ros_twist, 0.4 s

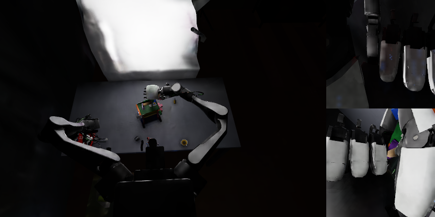R 494 -16 150, -7 5 -100, -14 -99 -4, 8, tips 40 90 68, 41 56 74, 24 76 9, 40 74 -4, 55 72 -17. L 231 471 72, 18 -2 -98, 11 99 0, 29, tips 32 -98 73, 32 -43 75, 19 -71 12, 33 -72 -1, 47 -71 -13. Camera -169 -33 1194, 48 -3 -88, -4 -100 1

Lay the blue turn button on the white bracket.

right_twist: {linear: {x: -0.005, y: 0.013, z: 0.006}, angular: {x: -0.03, y: -0.23, z: 0.21}}
right_gripper: {position: 0.000}
right_thumb: {thumb_x: 0.000, thumb_y: 0.000, thumb_z: 0.000}
right_index: {index_x: 0.000, index_y: 0.000, index_z: 0.000}
right_middle: {middle_x: 0.000, middle_y: 0.000, middle_z: 0.000}
right_ring: {ring_x: 0.000, ring_y: 0.000, ring_z: 0.000}
right_little: {little_x: 0.000, little_y: 0.000, little_z: 0.000}
left_twist: {linear: {x: 0.000, y: 0.000, z: 0.000}, angular: {x: 0.00, y: 0.00, z: 0.00}}
left_gripper: {position: 0.035}
left_thumb: {thumb_x: 0.000, thumb_y: 0.000, thumb_z: 0.000}
left_index: {index_x: 0.000, index_y: 0.000, index_z: 0.000}
left_middle: {middle_x: 0.000, middle_y: 0.000, middle_z: 0.000}
left_ring: {ring_x: 0.000, ring_y: 0.000, ring_z: 0.000}
left_little: {little_x: 0.000, little_y: 0.000, little_z: 0.000}
